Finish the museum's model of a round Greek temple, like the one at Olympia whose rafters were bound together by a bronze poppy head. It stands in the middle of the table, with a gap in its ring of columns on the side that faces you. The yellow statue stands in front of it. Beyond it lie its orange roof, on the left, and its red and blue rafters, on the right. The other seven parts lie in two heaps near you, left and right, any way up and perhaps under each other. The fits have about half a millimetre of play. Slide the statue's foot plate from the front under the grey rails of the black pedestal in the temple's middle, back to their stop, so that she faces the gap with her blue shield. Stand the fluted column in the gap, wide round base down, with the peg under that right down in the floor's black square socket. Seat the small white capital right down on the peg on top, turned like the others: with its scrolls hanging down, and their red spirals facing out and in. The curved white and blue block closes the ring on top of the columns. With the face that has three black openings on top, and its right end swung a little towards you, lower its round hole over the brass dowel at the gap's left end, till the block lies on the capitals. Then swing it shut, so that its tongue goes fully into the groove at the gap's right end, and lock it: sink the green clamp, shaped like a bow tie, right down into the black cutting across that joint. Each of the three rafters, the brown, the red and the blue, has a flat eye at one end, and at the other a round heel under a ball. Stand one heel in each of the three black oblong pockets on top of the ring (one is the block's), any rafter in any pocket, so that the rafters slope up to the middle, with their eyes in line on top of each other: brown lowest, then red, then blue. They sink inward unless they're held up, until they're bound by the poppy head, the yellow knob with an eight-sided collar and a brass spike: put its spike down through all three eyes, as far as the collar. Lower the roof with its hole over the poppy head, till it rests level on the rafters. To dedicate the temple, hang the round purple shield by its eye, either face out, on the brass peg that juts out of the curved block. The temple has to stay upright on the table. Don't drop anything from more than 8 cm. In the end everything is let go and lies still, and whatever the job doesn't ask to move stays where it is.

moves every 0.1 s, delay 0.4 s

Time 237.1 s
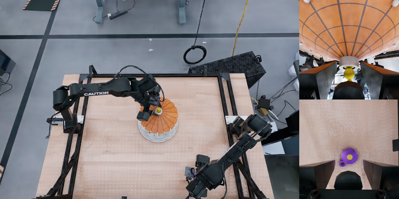C566 R560753259501600500479500402053 L511711332560576476538500593045

R500506499 L488500497
R500507500 L485502497500499501500
R499506500 L486502497499498501500
R499507500 L486501497
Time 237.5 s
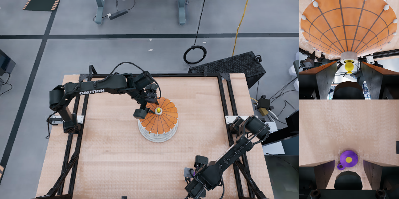C566 R560756258501600500479500402053 L508708333560576476537500593045

R500507500 L485501497500498501500
R501506501 L488501498
R500503501 L490502497500498501500
L488504496
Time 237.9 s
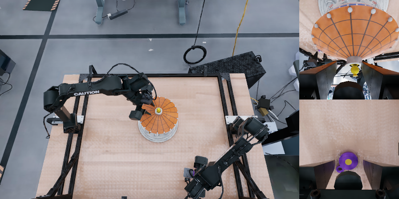C566 R560759258501600500479500402053 L502708332559577476535502594045

L487505495499498501500
L486505495500498501500
L487505495500498501500
L487505496500498501500
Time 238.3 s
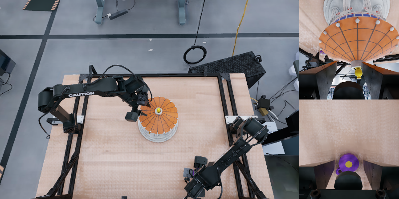C566 R560760258501600500479500402053 L497709330559578478533502594045

L487505496499498501500
L489504497
R501500500500500500460 L489504496500498501500
R500499499500499500460 L488504496
